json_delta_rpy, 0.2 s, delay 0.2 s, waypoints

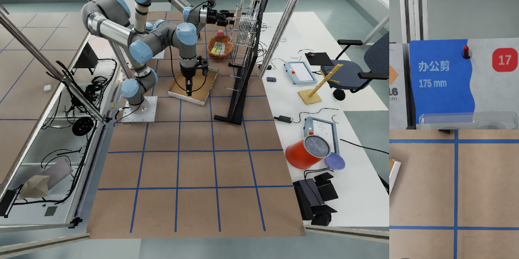R 402 -504 357, 0 0 -100, 1 -100 0, 88. L 683 -45 486, 98 -20 0, -20 -98 0, 82. Camera 433 -1113 997, -1 48 -87, 100 -1 -1

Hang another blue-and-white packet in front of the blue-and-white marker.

{"right": {"position": {"x": 0.1, "y": -0.3, "z": -0.1}, "rotation": {"roll": 0.1, "pitch": 0.2, "yaw": 0.0}}, "left": {"position": {"x": 8.9, "y": -2.1, "z": -2.2}, "rotation": {"roll": 0.3, "pitch": 0.1, "yaw": -0.5}, "grip": 0.48}}
